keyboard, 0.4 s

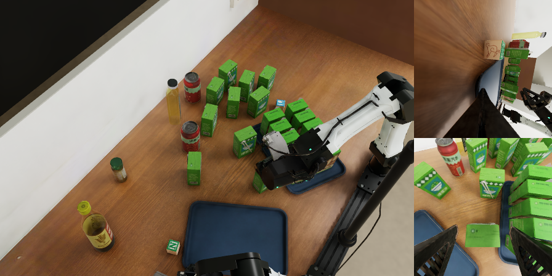R 180 967 597, -34 75 57, 84 -2 54, 84. L -40 1081 325, 7 47 88, 5 -88 47, 0. Camera 1101, 0 82 58, 100 0 0

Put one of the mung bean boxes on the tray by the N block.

R> d1 f30 s4 q1 L> f1
